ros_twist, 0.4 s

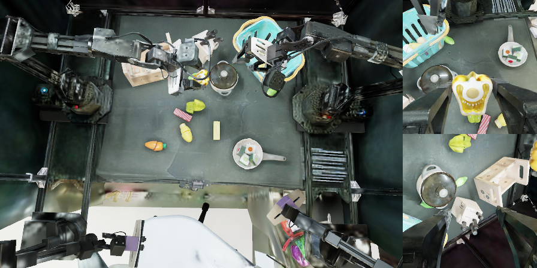R 54 -122 277, 0 59 -81, 2 81 59, 57. L -5 0 290, 0 -80 -60, -100 0 0, 44. Camera -317 -1 994, 20 0 -98, 4 -100 1

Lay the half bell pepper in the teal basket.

right_twist: {linear: {x: -0.106, y: 0.131, z: 0.055}, angular: {x: 0.47, y: -0.01, z: 0.03}}
right_gripper: {position: 0.058}
left_twist: {linear: {x: -0.003, y: -0.002, z: -0.002}, angular: {x: 0.01, y: 0.00, z: 0.00}}
left_gripper: {position: 0.031}
